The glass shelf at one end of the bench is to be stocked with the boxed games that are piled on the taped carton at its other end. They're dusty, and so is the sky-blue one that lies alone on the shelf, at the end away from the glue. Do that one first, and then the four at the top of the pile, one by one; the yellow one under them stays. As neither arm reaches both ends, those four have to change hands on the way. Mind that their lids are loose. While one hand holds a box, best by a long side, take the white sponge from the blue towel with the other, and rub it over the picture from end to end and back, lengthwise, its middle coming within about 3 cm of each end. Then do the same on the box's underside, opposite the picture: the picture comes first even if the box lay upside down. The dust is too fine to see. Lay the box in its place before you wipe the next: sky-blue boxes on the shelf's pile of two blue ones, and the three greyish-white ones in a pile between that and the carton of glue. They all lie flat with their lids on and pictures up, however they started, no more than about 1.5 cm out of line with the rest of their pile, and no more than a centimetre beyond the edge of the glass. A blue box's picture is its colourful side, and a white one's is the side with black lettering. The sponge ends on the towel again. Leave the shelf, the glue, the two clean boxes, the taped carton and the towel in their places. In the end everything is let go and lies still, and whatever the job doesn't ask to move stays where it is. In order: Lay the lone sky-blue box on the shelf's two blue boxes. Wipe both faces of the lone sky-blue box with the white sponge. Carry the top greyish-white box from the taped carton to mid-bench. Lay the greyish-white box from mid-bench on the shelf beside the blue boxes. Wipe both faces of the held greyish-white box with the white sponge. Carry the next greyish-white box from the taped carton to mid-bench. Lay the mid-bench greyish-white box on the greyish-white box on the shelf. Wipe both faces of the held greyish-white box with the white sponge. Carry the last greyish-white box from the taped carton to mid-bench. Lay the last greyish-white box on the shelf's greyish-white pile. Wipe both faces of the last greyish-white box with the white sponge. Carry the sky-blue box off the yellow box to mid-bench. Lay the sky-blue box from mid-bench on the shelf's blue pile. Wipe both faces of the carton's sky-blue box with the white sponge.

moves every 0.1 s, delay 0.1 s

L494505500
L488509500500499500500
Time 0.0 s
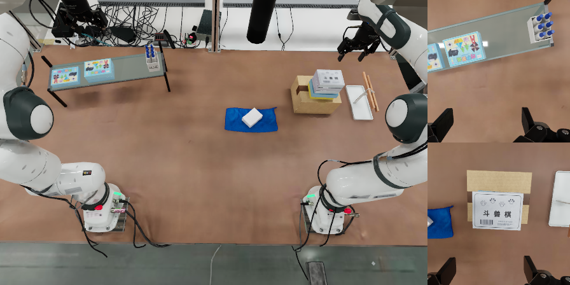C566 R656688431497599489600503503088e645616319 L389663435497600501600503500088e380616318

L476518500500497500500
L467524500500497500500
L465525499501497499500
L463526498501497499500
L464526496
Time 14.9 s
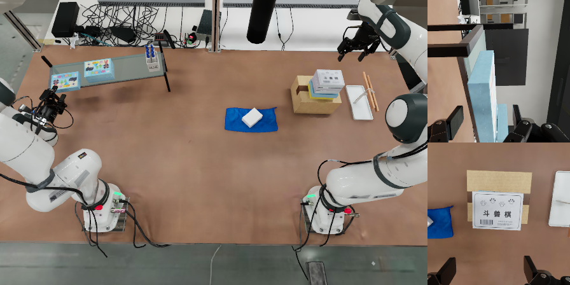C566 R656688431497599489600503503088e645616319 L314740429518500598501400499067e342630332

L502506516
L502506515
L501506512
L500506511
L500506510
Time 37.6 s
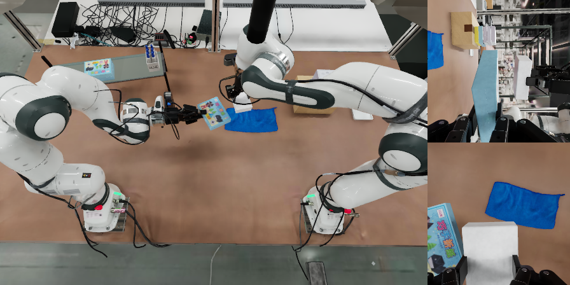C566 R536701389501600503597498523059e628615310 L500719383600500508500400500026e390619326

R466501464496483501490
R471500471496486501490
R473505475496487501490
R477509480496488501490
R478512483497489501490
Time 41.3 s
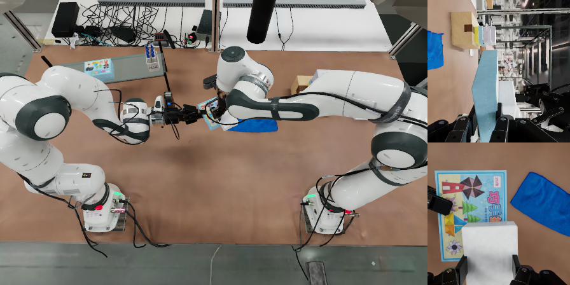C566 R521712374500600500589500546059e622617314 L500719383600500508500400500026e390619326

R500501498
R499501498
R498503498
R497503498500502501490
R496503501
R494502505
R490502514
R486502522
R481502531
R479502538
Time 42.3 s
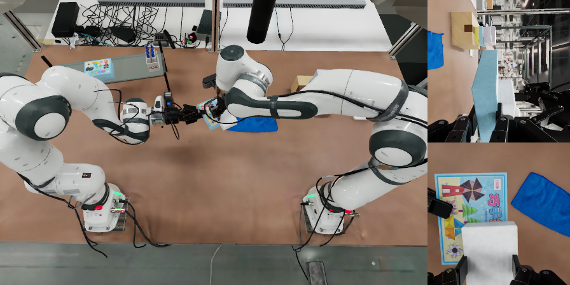C566 R520712376500600499589501546059e621618316 L500719383600500508500400500026e390619326

R478502541
R478502542
R478502542
R478502541
R479502539
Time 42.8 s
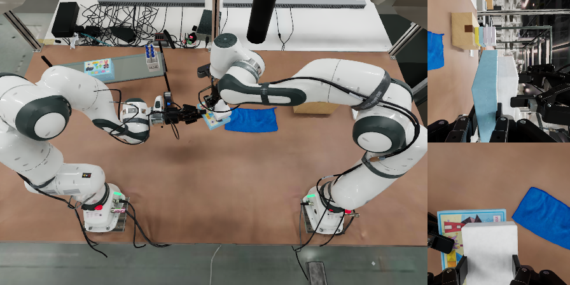C566 R514712389498600499589502545059e616623326 L500719383600500508500400500026e390619326

R479502538
R482502532
R484503525
R490502514
R495502504502499498490
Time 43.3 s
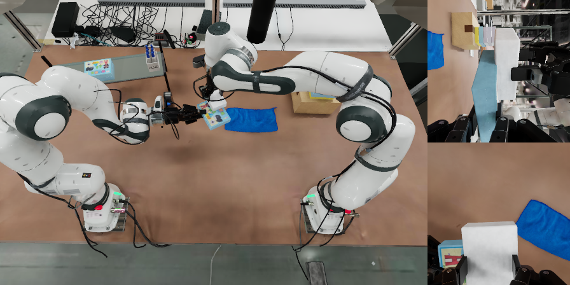C566 R509712399498600498590503544059e611628334 L500719383600500508500400500026e390619326

R502502492502499498490
R508502483503499498490
R514502474503499498490
R519501466503499498490 L501499502
R523501460 L499499504
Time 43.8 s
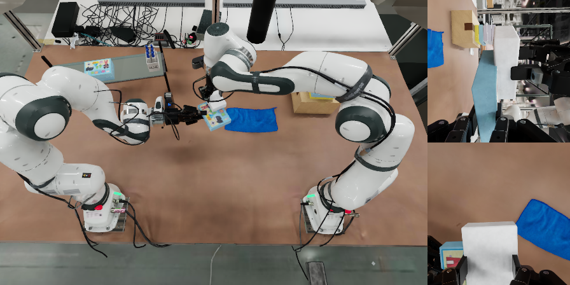C566 R509712397499600498589502545059e611628333 L501719382600500507500400500026e390619326

R525502457 L498499505
R526502457 L498499506
R524502461 L498499506
R521503467 L498499506
R518503472 L498499506
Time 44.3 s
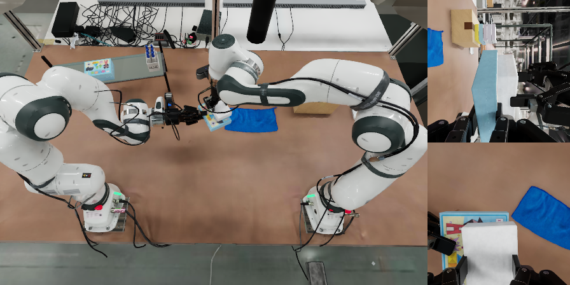C566 R515712385500600499588500547059e616622324 L501719381600500507500400500026e390619326

R515503477501503501490 L498499506
R513502480500503501490 L498500506
R512502482500503501490 L498500506
R511502483 L498500505
R509502486 L499500504
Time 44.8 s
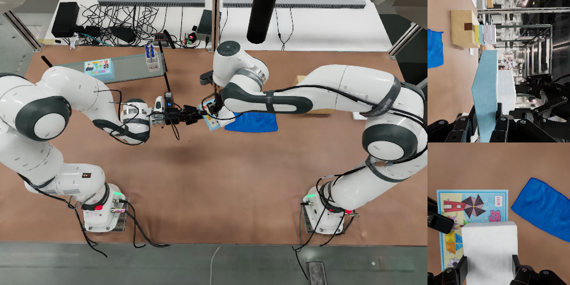C566 R518712379500600499588500547059e619619318 L501719382600500508500400500026e390619326

R509502486 L499500503
R509502485 L499500503
R508502485 L499500503
R507502487 L499500503
R506502489 L499500503
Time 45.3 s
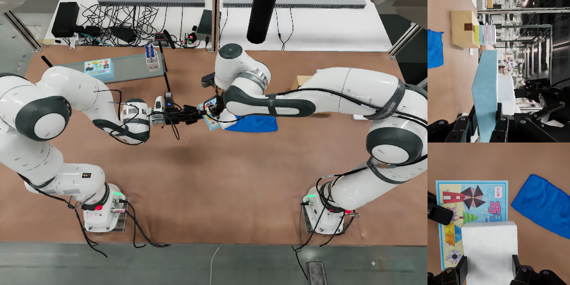C566 R520712377500600499588500547059e621618316 L501719382600500508500400500026e390619326

R505502491 L499500503
R505502493 L500500503
R505501494 L500500502
R504501495
R503501497
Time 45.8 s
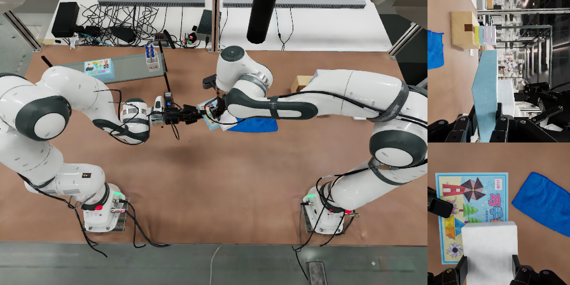C566 R520712375499600499589501546059e622617315 L500719383600500508500400500026e390619326

R502501498
R502501498
R502501499
R502501499
R501501499
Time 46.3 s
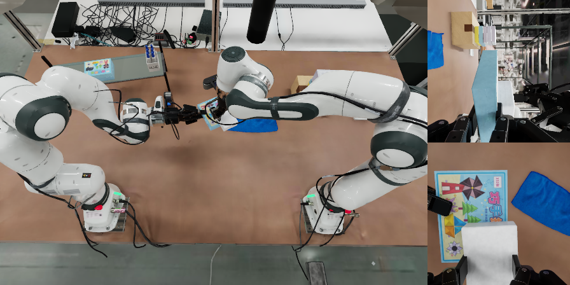C566 R521712374499600500589501546059e622617314 L500719383600500508500400500026e390619326

R501501499
R501501499
R501501499
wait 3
R501486499
R501471499
R501466500
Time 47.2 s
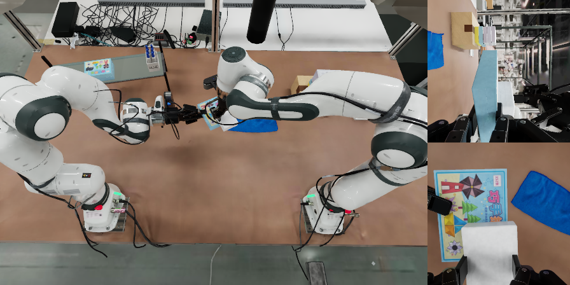C566 R521712374499600499589501545059e622617313 L500719383600500508500400500026e390619326

R499454501500501499490 L500502498
R496447502501502500490 L499504496
R494447503500503500490 L499505495
R492450502500507500490 L499505495487501499490
R490454501500510500490 L499505495476501498490
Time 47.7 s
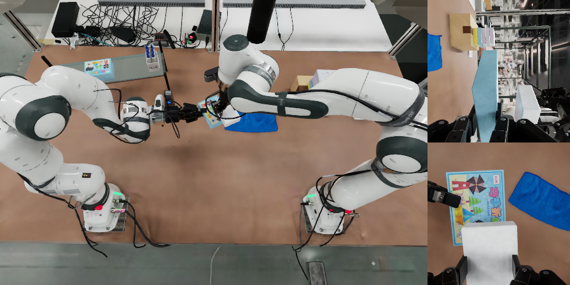C566 R522699373500600500591500542059e624616311 L501718384600500508500400500026e390619326

R489464500500512500490 L499505495456501496490
R488472500500512500490 L499505495441501495490
R488482501499513500490 L500505495431501494490
R488488501499513500490 L500505494427501493490
R487491502499513500490 L501505494425501493490
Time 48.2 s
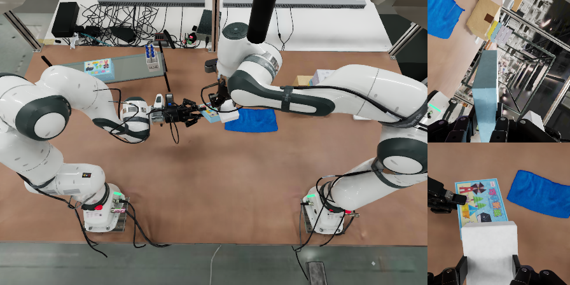C566 R520689372499600500596500528059e624616310 L500718385600500509494419558026e390619326

R486493502499513500490 L501506493424502493490
R485493502499513500490 L501506493424502493490
R485493503499513499490 L501507493423502493490
R484493503499513499490 L501507493423502493490
R484493504500513499490 L501508492423502493490
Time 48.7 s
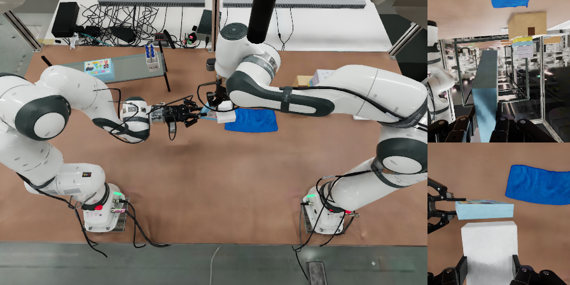C566 R518689370499600500600501509059e623616311 L500717385600499510491513599026e390619326

R484493504500513499490 L501508492423502493490
R485493505500513499490 L501509492423502493490
R486496506501513499490 L501509492422502493490
R486498506501513499490 L500509492422502493490
R486510507501513499490 L500510492435502494490
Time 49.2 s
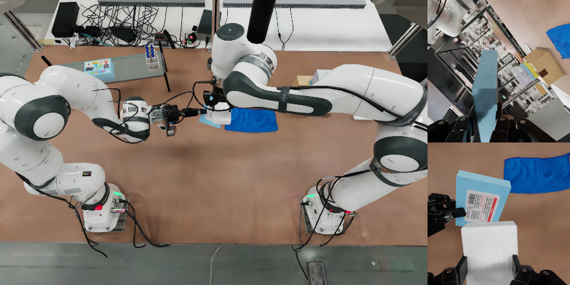C566 R516689368499600499600501493059e622617312 L500717385600499510496585553026e390619326

R486520507501512499490 L500510491447502495490
R485532508502512499490 L500510491467502497490
R486538508503511499490 L500510491481502499490
R488534509503509499490 L500509491491502500490
R490529508503506499490 L500509491495502500490
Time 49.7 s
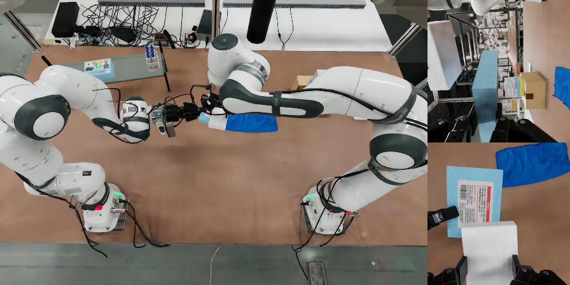C566 R513698367499600497597500476059e620618314 L500717385600499510500600504026e390619327

R491522509503504499490 L500509491496502500490
R492518510504503500490 L500509491497502500490
R491514510504502500490 L500508491497502500490
R492511510504502500490 L501508491497502500490
R492509510503501499490 L501508491497502500490
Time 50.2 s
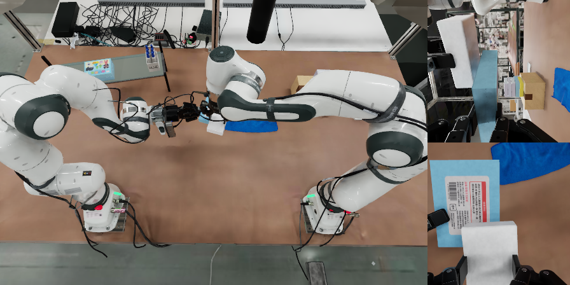C566 R513707366499600497596500470059e619618315 L500717385600499510501600502026e390619327

R492508510503500499490 L501508491497502500490
R492508511503499500490 L501508491497502500490
R491507511504499500490 L500507491497502500490
R492506511504499500490 L500506492
R492506511503499500490 L500504494
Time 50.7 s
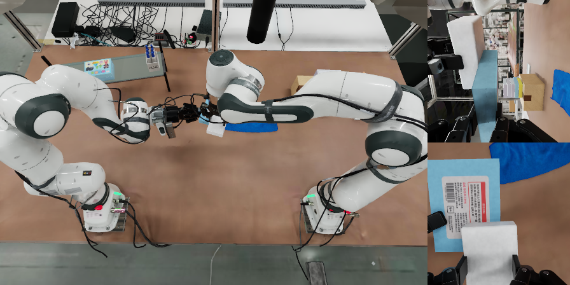C566 R512710366499600497595500469059e619619316 L501718384600499510501600501026e390619328

R492504511503499500490 L500502495
R492502511503499499490 L500502495
R493502511503499499490 L500501496
R493502511503499499490 L500501496
R492501510503499499490 L500501496
R492501510503499500490 L500500496
R492501510503499500490 L500500496
R492501510503499500490 L500500496
R493501510503499499490 L500500496
R493501510503499499490 L500500496
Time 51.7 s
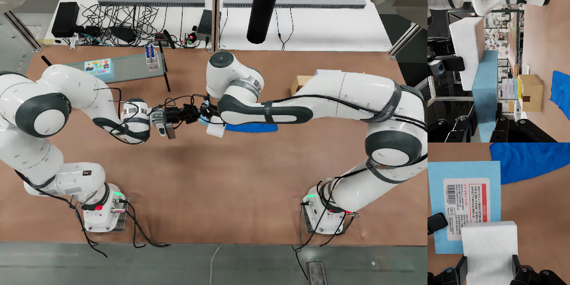C566 R512711366499600498595500470059e618619316 L500719384600499509501600500026e389619328

R493501509 L500500496
R493500509 L500500497
R493500509 L500500498
R493500508
R493499507
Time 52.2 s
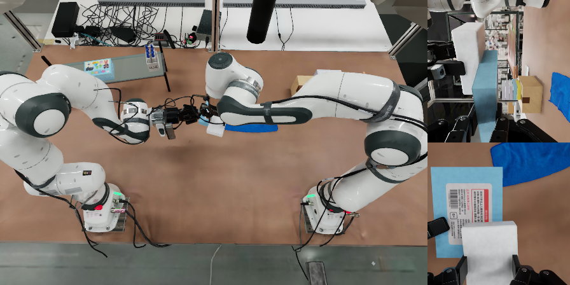C566 R512712367500600499595500470059e618619316 L500719383600500508500600500026e389619328

R493499506
R494499505
R495499504
R496499503
R496499503
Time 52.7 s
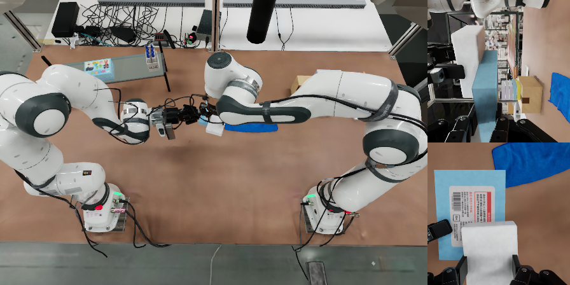C566 R512712368500600500595500470059e618619317 L500719383600500508500600500026e389619328

R496499503
R496499503
R496499503
R496499503
R496499502
R497500501
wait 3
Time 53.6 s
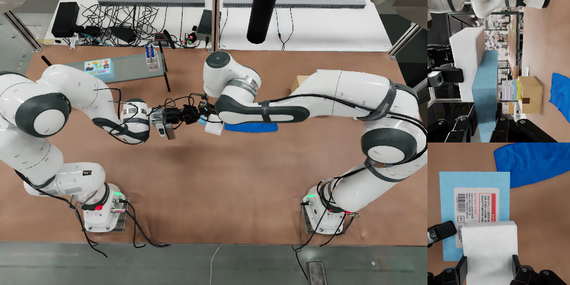C566 R510712369500600500595500470059e617620318 L500719383600500508500600499026e389619328

hold
R501501499500501500490
R500502499
R500503498500502500490
R499504498500503500490
R500504501
R501504504
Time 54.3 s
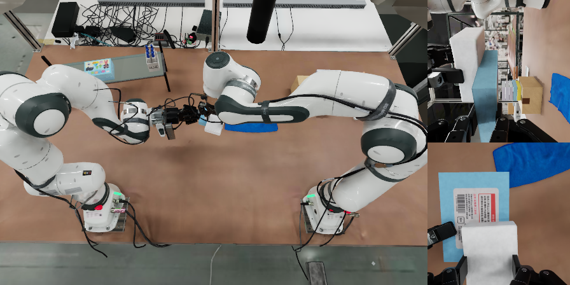C566 R510712369500600501595500468059e617620318 L500719382600500508500600499026e389619328

R505504513
R508504522
R511504532
R514503538
R516503542
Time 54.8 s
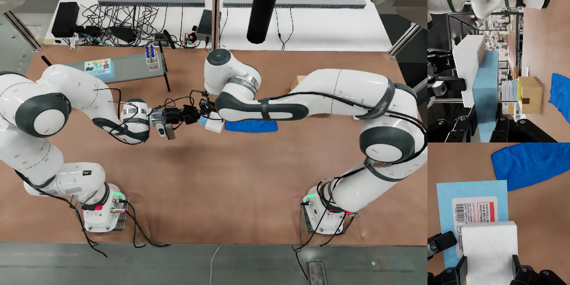C566 R512712373500600501594500466059e617620319 L500719382600500508500600499026e389619328

R517503542
R517503543
R518502542
R518503541
R518503540
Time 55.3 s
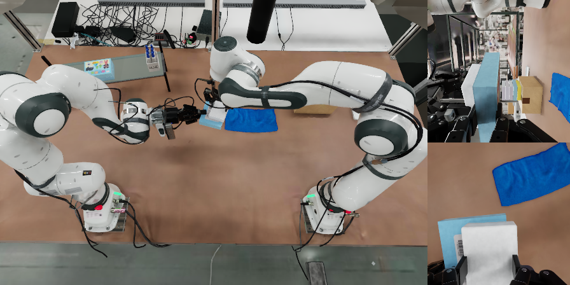C566 R516712386499600501594501465059e616621323 L500719383600500508500600499026e389619328

R516502533499497499490
R515502527499497499490
R511502514499497498490
R508502504499497498490
R504502490
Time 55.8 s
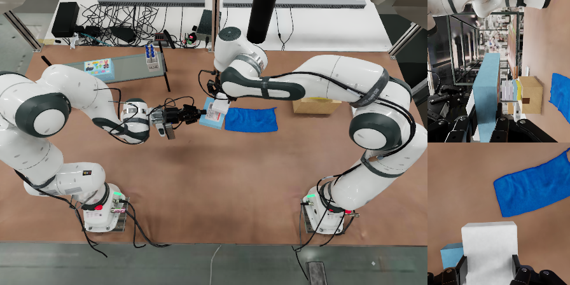C566 R518712395499600500594501465059e616623326 L500719383600500508501600499026e389619328

R501502480
R498502470
R496502461
R496502455 L500499502
R498502453 L499499503
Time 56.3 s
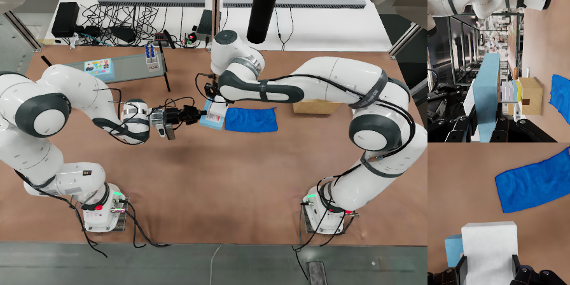C566 R515712391499600500594501467059e615623326 L501719382600499507501600499026e389619328

R500502453 L499499504
R501502455 L498499505
R503502462 L498499506
R505502467 L498499506
R506503472 L498500506
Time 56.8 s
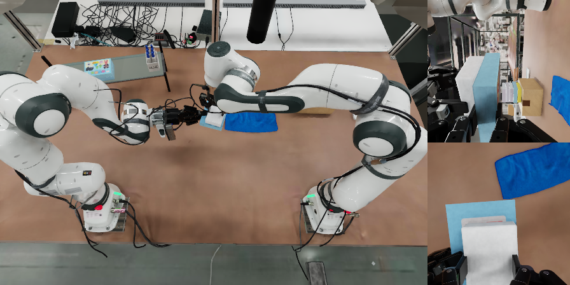C566 R511712379500600500595500468059e615622322 L501719381600499507501600499026e389619328

R506503475 L498500506
R506503477 L498500506
R506503478 L498500506
R507503481 L498500506
R507503481 L498500506
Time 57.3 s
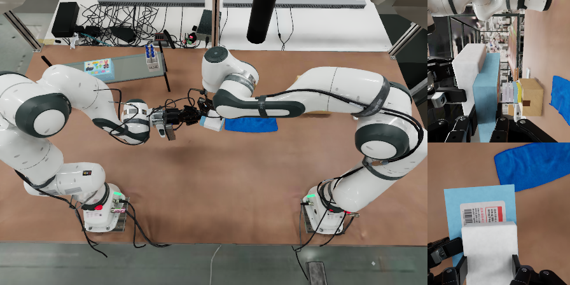C566 R510712374500600500595500468059e615621321 L501719381600499507501600499026e389619328

R506503480 L498500506
R506503480 L498500505
R507503482 L498500505
R509503485 L499500503
R510503487 L499500503
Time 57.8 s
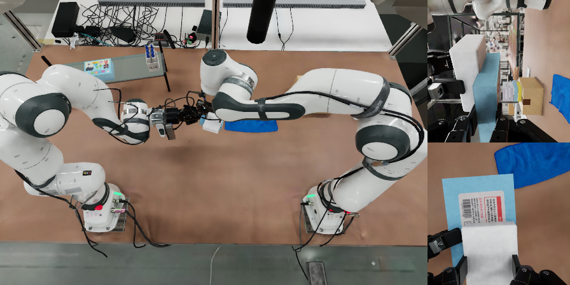C566 R508712371500600500595500468059e615621320 L501719382600499508501600499026e389619328

R510503488 L499501502
R510503488 L499501502
R510503488 L499501502
R510503488 L499501502
R510503488 L499501502
R510503489 L499501502
R509503490 L499501502
R508503494
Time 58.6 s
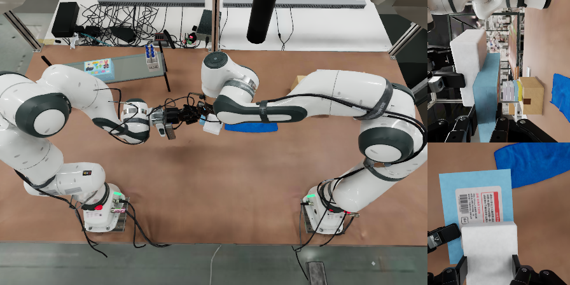C566 R509712369500600501595500468059e616620318 L501719382600499508501600500026e389619328

R505503497
R503503500
R501502501
R501502501
R501502501 L501500498
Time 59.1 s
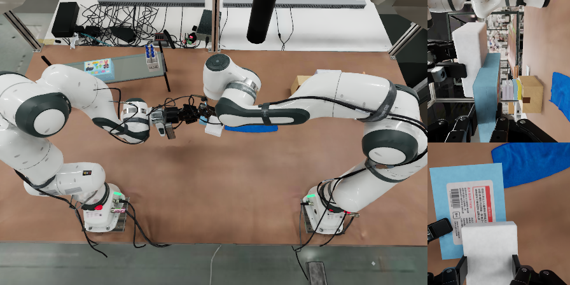C566 R511713368500600501595500468059e617619317 L500719383600500508500600500026e389619328

R500501501 L501500498
R500501502 L501500498
R500501502 L501499498
R500501502 L501499497
R500501502 L501499497
R499500502 L501499497
R499500502 L501499497
R499492503 L502499497
R499484502 L502499497
R501469504 L502499497
R502455506 L501500496
R502447508 L501502495
R509447516500497501490 L500503495
R516451522500494501490 L500503495
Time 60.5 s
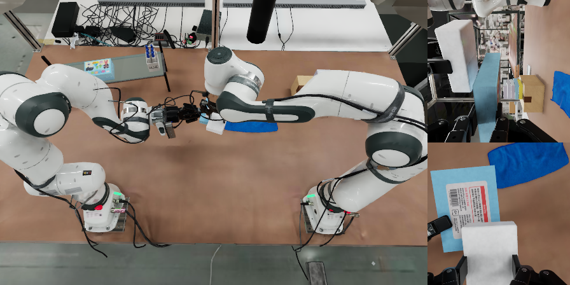C566 R513704367501600500594499466059e619618315 L500718384600499509501600500026e389619328

R519459525499493501490 L500504495
R525471531499492501490 L500504495507501502490
R530481534499491501490 L500504495514500502490
R534488537499490501490 L500504495520500503490
R527492528499492501490 L500504494517500503490
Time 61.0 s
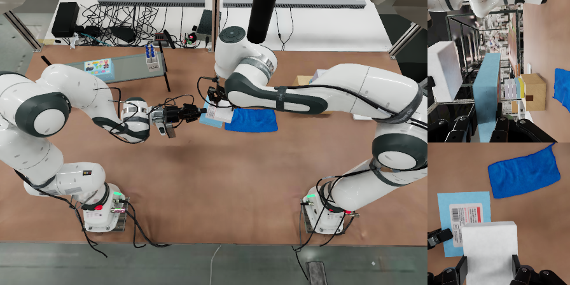C566 R521695376501600500596499473059e623617313 L501718384600499509501600507026e389619328

R529494527500492501490 L500504494525500504490
R530495527500491501490 L500504494534500505490
R534495531500490501490 L500504494542500505490
R528494528501492502490 L500505495534500505490
R528495530501492502490 L500505495536500505490
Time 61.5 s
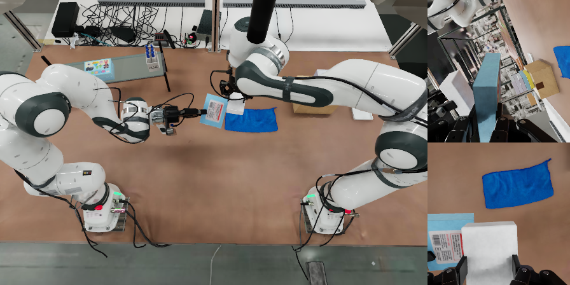C566 R533696385502600499598498481059e626616312 L501718384600498508498590543026e389619328

R529496530501491503490 L500505495539500505490
R532497533501490503490 L500505495545500506490
R526496528501491503490 L500505495535500505490
R527499529501491502490 L500504495536500505490
R527502529501490502490 L500504495539500505490
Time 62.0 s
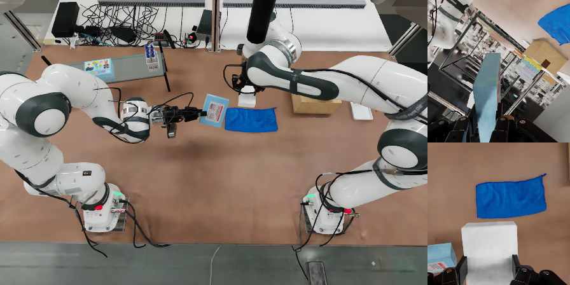C566 R545698394501600499599498490059e629615311 L500718384600498508494560580026e389619329

R530505532501489502490 L500504495545500506490
R524503528501491502490 L500504495535500505490
R523508527501490502490 L500504495536500505490
R521514526502489502490 L500503495540500505490
R522520527502487502490 L500503495546500506490
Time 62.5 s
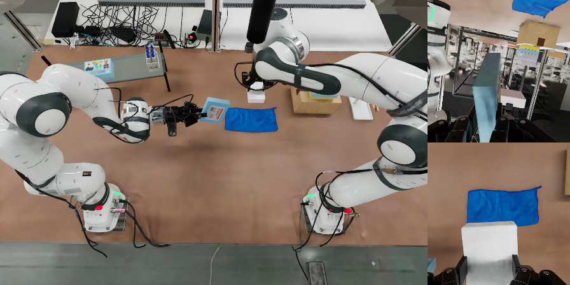C566 R555702403502600498600498499059e630615312 L501718384600499508492515599026e390619329

R517515523501490502490 L499503495534500505490
R515521521501490502490 L499503495535500505490
R511526520501489502490 L499503495539500505490
R509534520501488502490 L499503495546500506490
R505527518501490501490 L499503495535500505490
